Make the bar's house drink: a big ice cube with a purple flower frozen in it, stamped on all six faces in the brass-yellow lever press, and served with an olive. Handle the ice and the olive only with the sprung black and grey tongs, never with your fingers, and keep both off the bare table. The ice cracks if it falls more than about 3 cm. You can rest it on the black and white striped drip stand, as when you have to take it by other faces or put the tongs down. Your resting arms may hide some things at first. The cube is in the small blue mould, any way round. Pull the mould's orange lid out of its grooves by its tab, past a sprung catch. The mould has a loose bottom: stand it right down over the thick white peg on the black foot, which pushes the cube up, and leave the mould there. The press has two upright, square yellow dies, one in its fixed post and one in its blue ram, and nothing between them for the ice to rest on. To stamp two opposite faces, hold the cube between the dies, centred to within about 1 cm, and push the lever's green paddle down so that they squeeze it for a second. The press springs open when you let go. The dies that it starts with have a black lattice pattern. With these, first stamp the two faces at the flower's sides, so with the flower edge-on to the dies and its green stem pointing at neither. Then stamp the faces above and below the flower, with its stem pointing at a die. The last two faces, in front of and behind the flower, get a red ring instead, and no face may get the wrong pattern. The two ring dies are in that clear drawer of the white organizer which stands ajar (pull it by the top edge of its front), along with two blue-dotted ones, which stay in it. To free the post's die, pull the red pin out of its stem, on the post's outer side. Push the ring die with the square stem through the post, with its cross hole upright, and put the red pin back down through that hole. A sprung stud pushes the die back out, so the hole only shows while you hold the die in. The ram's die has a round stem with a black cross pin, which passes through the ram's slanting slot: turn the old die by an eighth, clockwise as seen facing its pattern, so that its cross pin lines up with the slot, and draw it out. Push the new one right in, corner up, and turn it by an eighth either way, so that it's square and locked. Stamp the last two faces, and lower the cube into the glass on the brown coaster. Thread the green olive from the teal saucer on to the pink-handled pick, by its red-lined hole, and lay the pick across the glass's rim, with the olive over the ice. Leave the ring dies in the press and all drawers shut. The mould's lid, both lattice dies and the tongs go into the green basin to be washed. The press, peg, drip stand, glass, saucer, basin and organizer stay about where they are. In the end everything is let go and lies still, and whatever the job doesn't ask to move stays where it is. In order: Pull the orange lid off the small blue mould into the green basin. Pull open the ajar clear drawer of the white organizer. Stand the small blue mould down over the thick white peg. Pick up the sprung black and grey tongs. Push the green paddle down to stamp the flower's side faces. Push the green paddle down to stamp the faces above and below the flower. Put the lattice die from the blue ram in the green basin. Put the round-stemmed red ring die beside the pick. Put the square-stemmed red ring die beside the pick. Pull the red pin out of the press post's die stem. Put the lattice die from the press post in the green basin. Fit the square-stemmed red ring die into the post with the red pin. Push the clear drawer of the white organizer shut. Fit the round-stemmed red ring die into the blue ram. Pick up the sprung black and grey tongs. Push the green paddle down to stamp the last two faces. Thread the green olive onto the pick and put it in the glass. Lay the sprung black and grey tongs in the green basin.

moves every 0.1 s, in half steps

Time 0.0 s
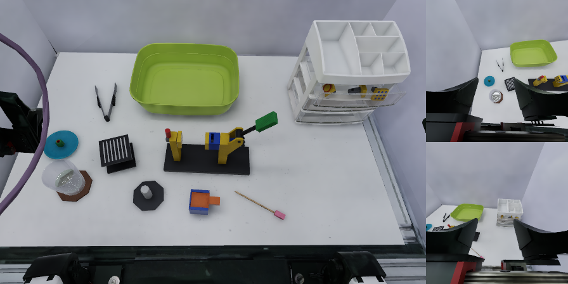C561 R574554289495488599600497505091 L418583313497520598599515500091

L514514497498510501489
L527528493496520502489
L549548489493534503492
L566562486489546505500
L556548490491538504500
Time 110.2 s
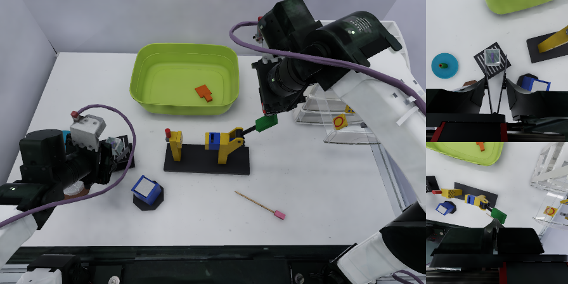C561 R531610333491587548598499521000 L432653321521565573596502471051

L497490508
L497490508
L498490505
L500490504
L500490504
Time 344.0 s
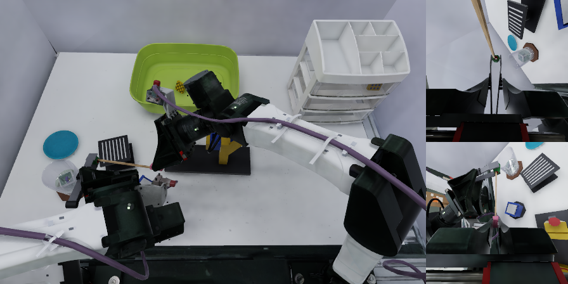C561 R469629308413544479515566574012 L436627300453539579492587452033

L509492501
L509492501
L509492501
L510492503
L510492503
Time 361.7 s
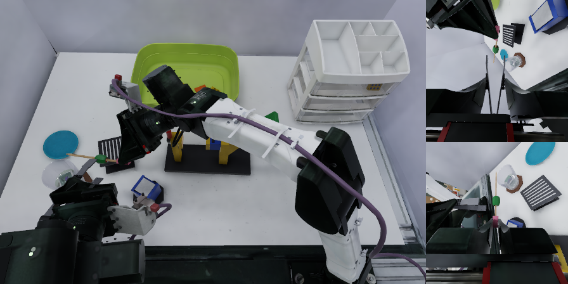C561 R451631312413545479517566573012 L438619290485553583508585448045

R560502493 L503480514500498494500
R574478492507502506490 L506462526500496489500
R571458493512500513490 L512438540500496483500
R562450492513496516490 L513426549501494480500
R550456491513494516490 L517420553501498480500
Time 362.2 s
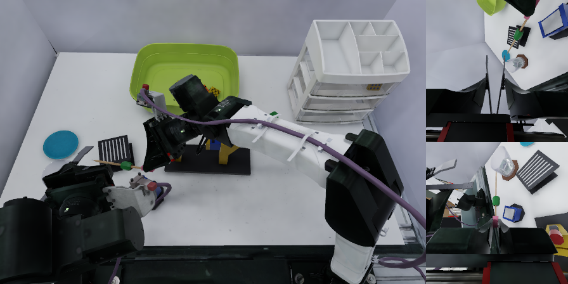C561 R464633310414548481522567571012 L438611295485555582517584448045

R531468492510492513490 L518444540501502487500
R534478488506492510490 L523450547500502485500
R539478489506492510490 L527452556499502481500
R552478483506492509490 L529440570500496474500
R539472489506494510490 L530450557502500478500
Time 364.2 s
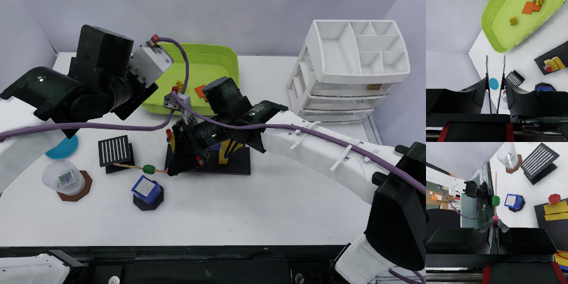C561 R478631306412544480515565574012 L451612345502566575567555450045

L533496588518492458500
L532502601518488454500
R497500503 L527498584517490461500
R497498503 L530500585517490461500
R497498503 L531496587518492460500
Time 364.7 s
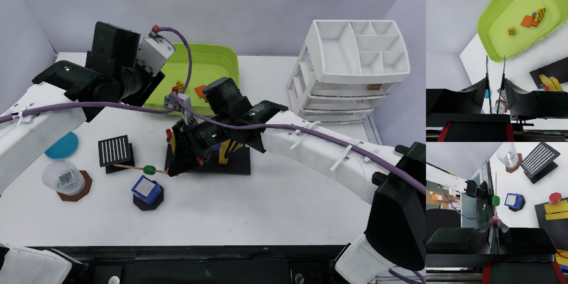C561 R478631306413544479515565574012 L455620356507565575577545454045

R497498503 L532502599519490456500
R497498503 L524496585517490463500
R497500503 L524500585517490463500
L527494588518490460500
L531498602521490457500
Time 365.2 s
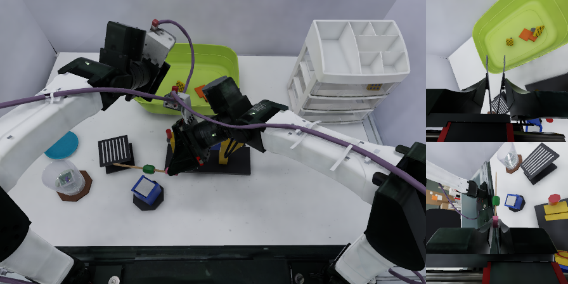C561 R478630306412544480515565574012 L459628368512564576585533459045

L523492588520492464500
L522498586517492463500
L525496589517492463500
L529496603520490458500
L520492587518490465500
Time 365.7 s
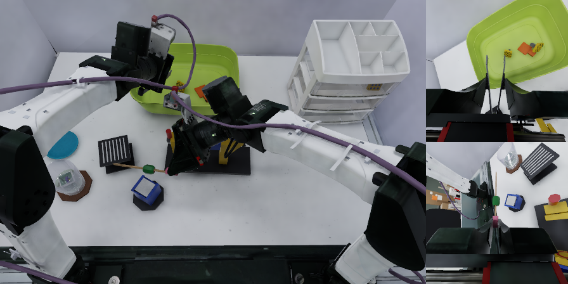C561 R478630306412544480515565574012 L462637380516562577591520464045

L519500583516490465500
L519498585517490463500
L523500601520490459500
L517494584518492465500
L514506572518494469500
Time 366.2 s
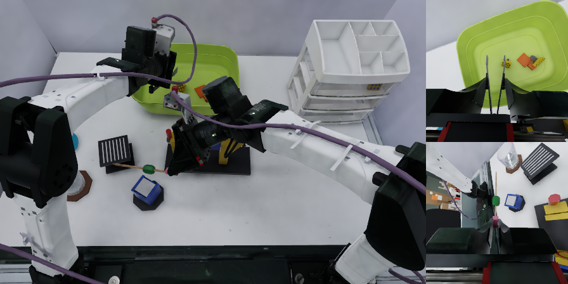C561 R478630306412544480515565574012 L465647391519561577595508470045

L513510564517496474500
L514514561521496477500
L509526555520498479500
L504532546519498484500
L501532540517498484500
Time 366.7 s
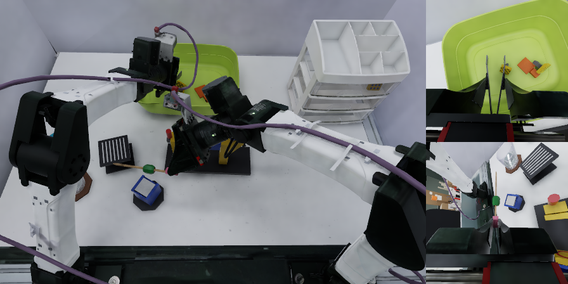C561 R478630306413544480516565574012 L467657396522558579596503471045

L498520531516498487500
L496524528514500488500
L495520526513500488500
L495518526513500488500
L494522522511500489500
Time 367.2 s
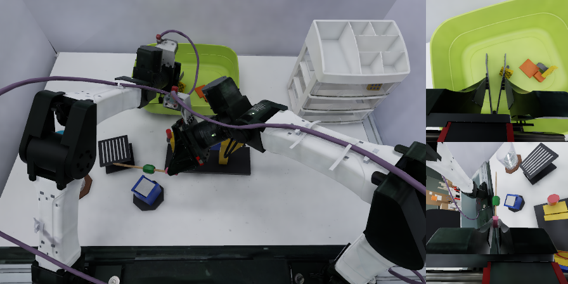C561 R478631307413544480516565574012 L468663399523555580596502471045

L492522516508498493500
L491522515508498493500
L490524513506498493500
L489524511506498493500
L491526510504498494500
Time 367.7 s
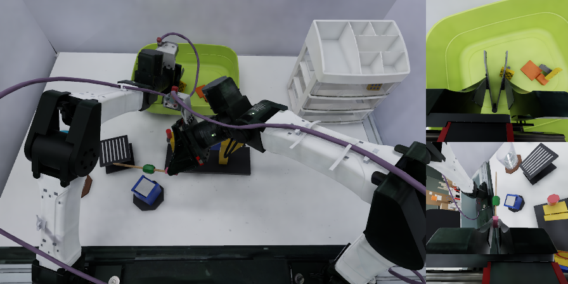C561 R478630307412544480516565574012 L469665400523553582596502472046

L490528506504500494500
L489526505501500493500
L488524503
L487524501
L489524500
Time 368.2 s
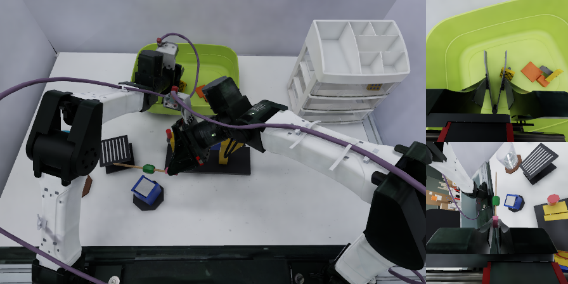C561 R478630307412544480516565574012 L469666401523551583596502472046

L489524500
L488524498
L491520495
L498514494
L506500498
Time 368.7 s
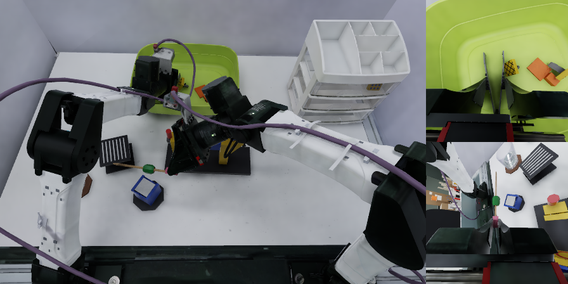C561 R478630307412544480516565574012 L466671400524553581596499472046

L508482503
L509478505
L509478505
L509478505
L507478506
L504478505
L504480505
L504480505
L502480506
L502480506
L500480506
L500480506
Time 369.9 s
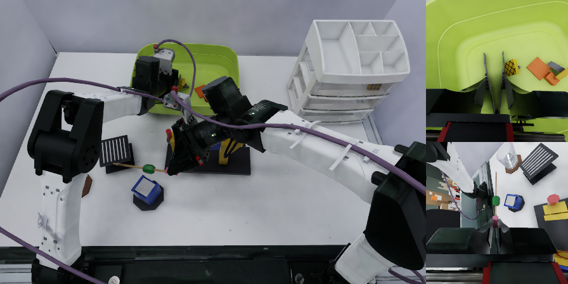C561 R478630307412544480516565574012 L466671400524554581596499472046

L500482506
L500482506
L500484504
L500488504
L500494504
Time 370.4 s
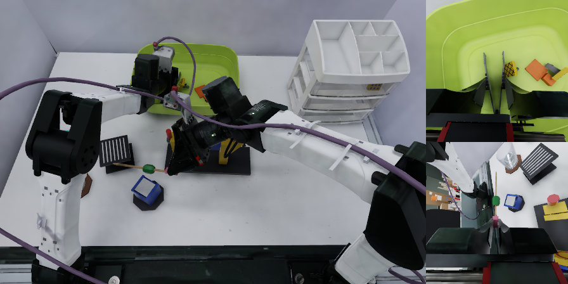C561 R478630307412544480516565574012 L466669401525552582596499472046

hold
hold
L498504501
L498504501
L498504501501498502527
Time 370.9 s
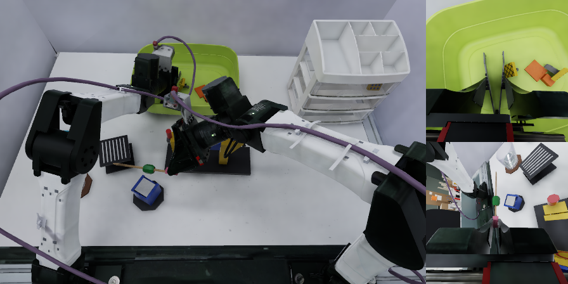C561 R478630307412544480516565574012 L467669401525552582596499472049

L498504501501498502527
L498504501501498502520
L500504500
L500504500
L500504500
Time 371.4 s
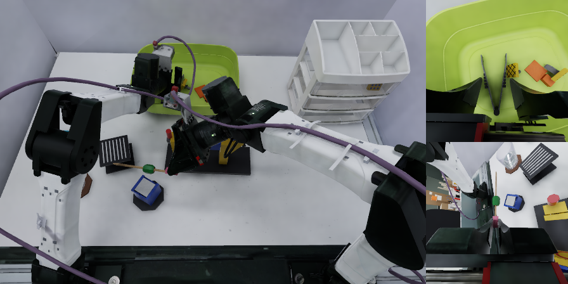C561 R478630307412544480516565574012 L467668401524552582596499472072

L499506498
L501506497
L501506497
L500488496
L499468492
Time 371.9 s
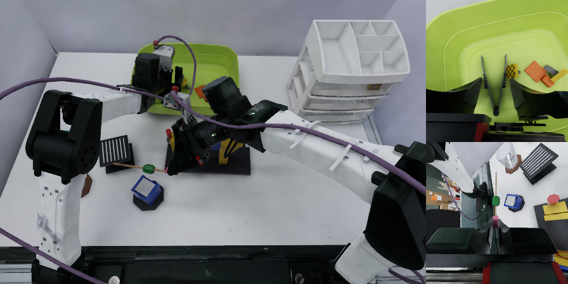C561 R478630307412544480516565574012 L467668401524551583596500472072

L496440491
L495410487
L495414489
R480500497498504501490 L497408488
R457500496 L495418483
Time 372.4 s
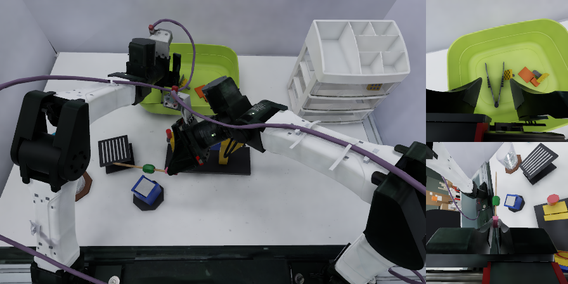C561 R477630307412544480516565574012 L467653401524548584596500472072

R456502498498506501490 L494448479490500502500
R435504498498508501490 L492446475490500502500
R422500504498514501490 L492440475492500501500
R417496508501516502490 L492442475492500501500
R413496509501516502490 L492426471496500502500
